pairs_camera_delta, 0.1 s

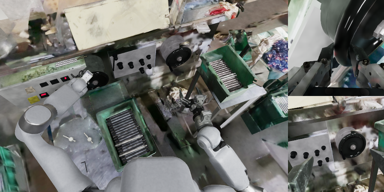R 234 -38 1046, -16 -75 65, 99 -15 8, 88. L -402 -120 1322, -17 -26 95, 70 64 31, 24. Camera 1129, 0 -45 -89

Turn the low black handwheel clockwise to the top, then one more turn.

L: position x=+25 y=-13 z=-9 rotation rx=-1.5 ry=-2.2 rz=+10.1 grip=-4
